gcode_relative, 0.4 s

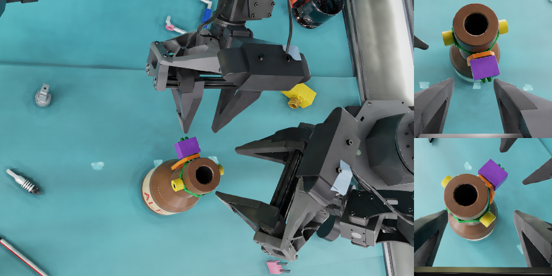R -49 -49 188, 36 59 -72, 85 -53 -1, 56. L 14 -17 179, -67 0 -74, -3 100 3, 34. Camera -114 199 696, 19 -38 -90, -9 -92 37

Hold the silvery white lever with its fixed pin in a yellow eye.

T1 G91 G1 X32.0 Y-45.3 Z39.8 A-1.7 B-0.7 C-2.7 S55.7
T2 G91 G1 X-0.1 Y0.2 Z-0.9 A0.0 B0.0 C0.0 S33.3
